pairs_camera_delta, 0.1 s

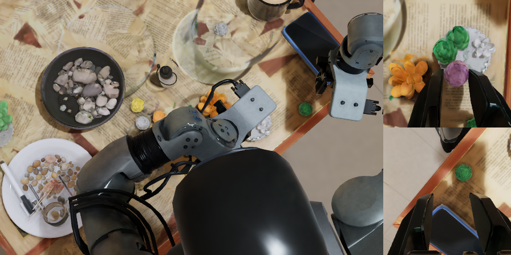R 240 -61 847, -5 40 92, -98 -17 2, 34. L 88 -7 872, 36 -17 92, 65 75 -12, 24. Camera 913, 0 -15 -99

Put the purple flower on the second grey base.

R: position x=+0 y=+0 z=+0 grip=+1 | L: position x=+2 y=+3 z=+10 rotation rx=+0.0 ry=-0.2 rz=+0.3 grip=-11
